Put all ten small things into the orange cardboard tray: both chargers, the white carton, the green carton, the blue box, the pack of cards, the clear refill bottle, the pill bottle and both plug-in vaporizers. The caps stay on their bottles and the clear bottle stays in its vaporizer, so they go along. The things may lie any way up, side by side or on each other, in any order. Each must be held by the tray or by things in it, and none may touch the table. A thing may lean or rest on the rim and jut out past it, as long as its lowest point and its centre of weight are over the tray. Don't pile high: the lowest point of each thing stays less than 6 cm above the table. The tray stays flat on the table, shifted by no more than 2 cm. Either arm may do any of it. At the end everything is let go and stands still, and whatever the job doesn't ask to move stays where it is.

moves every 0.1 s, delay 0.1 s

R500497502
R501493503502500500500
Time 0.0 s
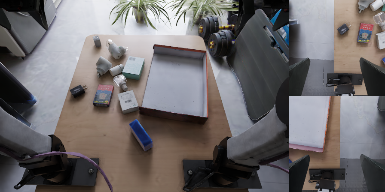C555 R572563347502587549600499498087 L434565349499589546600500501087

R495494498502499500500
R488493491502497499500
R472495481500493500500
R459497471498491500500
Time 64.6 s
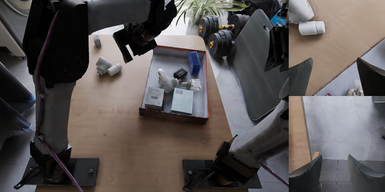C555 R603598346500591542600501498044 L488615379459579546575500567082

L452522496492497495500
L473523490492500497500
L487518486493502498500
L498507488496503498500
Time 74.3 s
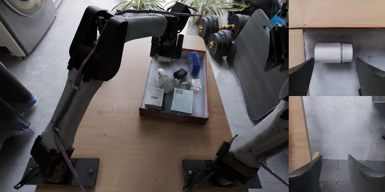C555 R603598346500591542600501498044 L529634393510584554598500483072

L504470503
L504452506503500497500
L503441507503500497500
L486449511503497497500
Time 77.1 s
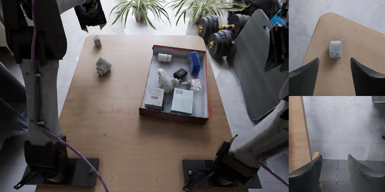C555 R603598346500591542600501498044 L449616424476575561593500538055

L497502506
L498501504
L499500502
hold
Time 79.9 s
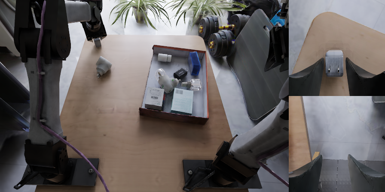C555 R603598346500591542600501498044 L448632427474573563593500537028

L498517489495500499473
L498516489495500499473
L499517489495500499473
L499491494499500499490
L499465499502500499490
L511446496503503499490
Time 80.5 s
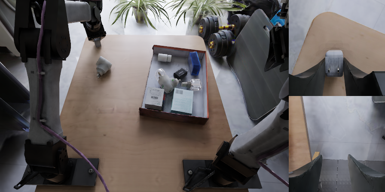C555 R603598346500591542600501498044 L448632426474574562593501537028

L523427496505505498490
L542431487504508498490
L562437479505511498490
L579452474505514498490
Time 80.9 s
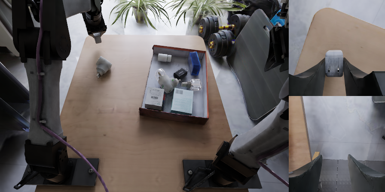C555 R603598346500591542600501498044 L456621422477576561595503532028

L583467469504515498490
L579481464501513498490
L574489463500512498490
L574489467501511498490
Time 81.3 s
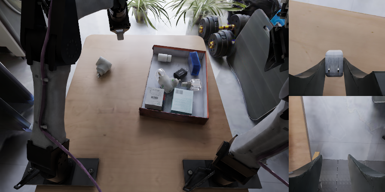C555 R603598346500591542600501498044 L486616415490574566599502513028

L576487470502511498490
L577486469502511498490
L577485471502511497490
L576491472501511498490
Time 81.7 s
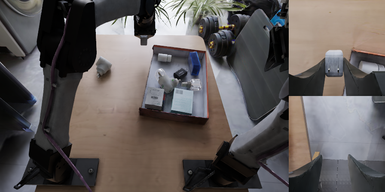C555 R603598346500591542600501498044 L513612405502573568600500496028

L575500471499511499490
L570505472499511500490
L565504474499510499490
L545517478498507501490
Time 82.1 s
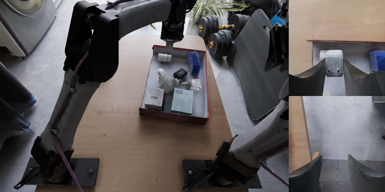C555 R603598346500591542600501498044 L538613396513573567598501481028

L528532482497504502490
L510546488497501502490
L500554493497499502490
L493555491496498503490
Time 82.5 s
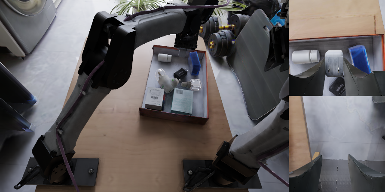C555 R603598346500591542600501498044 L546622393516573567597500476028

L493549490496498503490
L493537491496498502490
L494528491496499502490
L495519492497499502490
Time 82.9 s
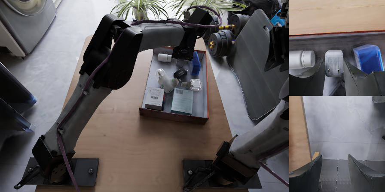C555 R603598346500591542600501498044 L546632393516573567597500477028

L494519490496499502490
L493519490496499503490
L493520490496499503490
L493519490495499503490
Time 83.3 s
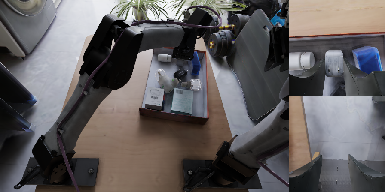C555 R603598346500591542600501498044 L546631393516572567597500477028

L493520489495499503490
L493519489495499503490
L493519489495499503490
L493519489495499503490
L493519489495499503490
L493519489495499503490
L498506494497499502516
L504494499498500500516
L505491500499500500515
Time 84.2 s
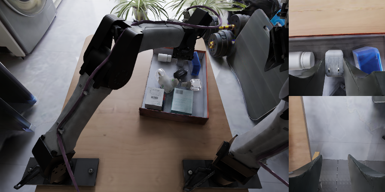C555 R603598346500591542600501498044 L544634392513575565598502478042

L510482505502500496500
L509468505503501495500
L508459504503501496500
L507446504503501496500
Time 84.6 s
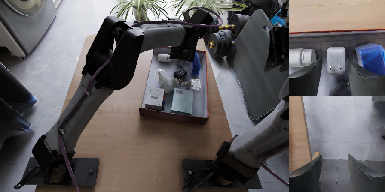C555 R603598346500591542600501498044 L544631392512576564598503478043

L507435505503501495500
L490438504503502495500
L473446504502503496500
L448462497499507498500
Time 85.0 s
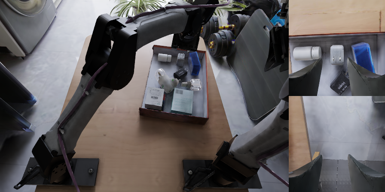C555 R603598346500591542600501498044 L543620391512577563597503477043

L431461498499510497500
L422461496500513496518
L423465493500516497518
L426472489499519498525
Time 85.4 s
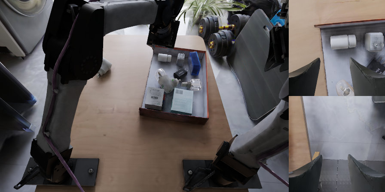C555 R603598346500591542600501498044 L516616391515580558596502473061

L430477487498521498515
L431480488499522498520
L433479489500522498512
L435479489500523498507
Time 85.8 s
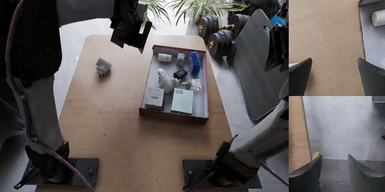C555 R603598346500591542600501498044 L488616389521584550592500461086

L437480488500523499500
L449486490502521498500
L462492492504520498500
L482495493504516497500
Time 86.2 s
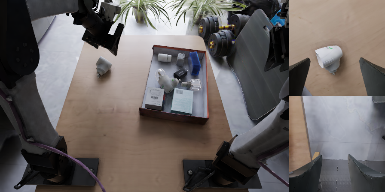C555 R603598346500591542600501498044 L466617386526587541586498450086

L495495494504513497500
L503491496505509497500
L504488498505506497500
L503485500505504497500
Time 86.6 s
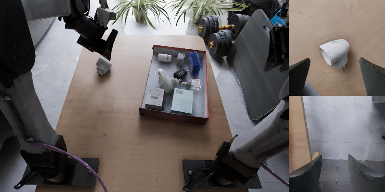C555 R603598346500591542600501498044 L464620384530588538582497443086

L503483501505503497500
L503483501505503497500
L503483501505503497500
L503483501505503496500
L503483501505503496500
L503483501505503497500
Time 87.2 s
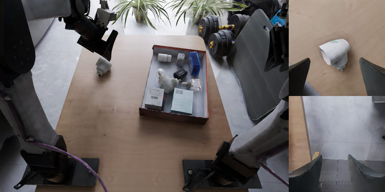C555 R603598346500591542600501498044 L464620384530587538581497442086

L502483501505502497500
L502483501505502497500
L502483501505502497500
L502483501505502497500
L502483501505502497500
L502483501505502497500
L502484501505502497500
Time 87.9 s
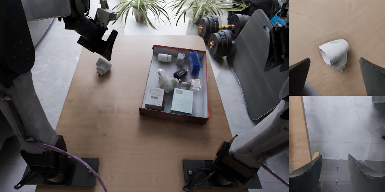C555 R603598346500591542600501498044 L464619384531587538581497441086

L502487501504502498500
L501494500
hold
hold
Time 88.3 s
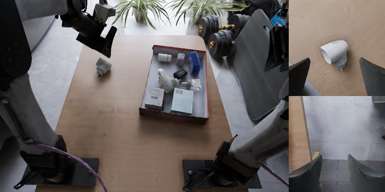C555 R603598346500591542600501498044 L464616385533585541580498440086

hold
L497510499499499500500
L493521499498499500500
L493532498
L494540498
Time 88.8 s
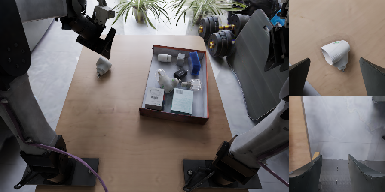C555 R603598346500591542600501498044 L463619385533584543581498441086

L498545497496500500500
L500549495495500500500
L500546494494500500500
L500540493494500500500
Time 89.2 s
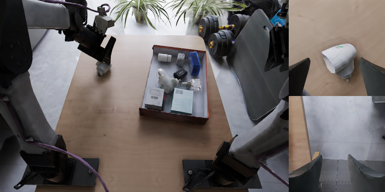C555 R603598346500591542600501498044 L462629385533584544581499441086

L500533495495500500500
L500529496495500500500
L500526496495500500500
L500523496495500500500
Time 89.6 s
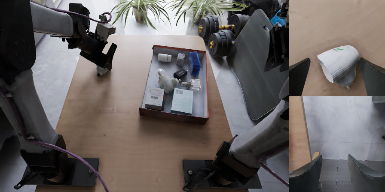C555 R603598346500591542600501498044 L462634385533584543581499441086

L500520496496500500460
L500518496496500500460
L499517495496500500460
L500517495496500500460
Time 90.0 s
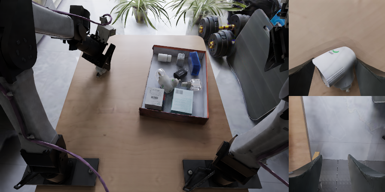C555 R603598346500591542600501498044 L462635385533584543581498441068

L500517495495500501460
L500517495495500501460
L500493502499500501490
L500468509502500500490
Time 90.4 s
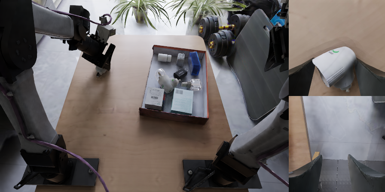C555 R603598346500591542600501498044 L462635385534584543581498441068

L511447508503499500490
L523427513507499500490
L543422514509494500490
L562428512508490499490
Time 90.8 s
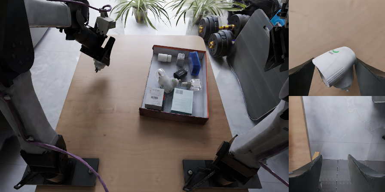C555 R603598346500591542600501498044 L467620385533584542580498441068

L575458507502485499490
L577482505498480499490
L577496505498477500490
L576508505497475501490
